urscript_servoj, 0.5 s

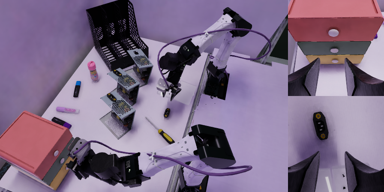R joints 45 81 52 -27 -20 -27, 201 -44 86, 13 60 -79, 98 -21 0, 39. L joints 27 81 46 25 30 5, 417 423 215, 99 -6 -14, -7 -100 -1, 38. Camera 84 595 942, 21 -57 -80, -94 -35 0
servoj([0.7875, 1.4184, 0.9024, -0.4758, -0.3405, -0.4726]) # right
rq_move(136) # right
servoj([0.4644, 1.4058, 0.8045, 0.4348, 0.5321, 0.0908]) # left
rq_move(137) # left

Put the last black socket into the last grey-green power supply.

servoj([0.8854, 1.5899, 1.0314, -0.5068, -0.3689, -0.5863]) # right
rq_move(137) # right
servoj([0.4763, 1.3783, 0.7640, 0.3992, 0.5466, 0.1024]) # left
rq_move(138) # left
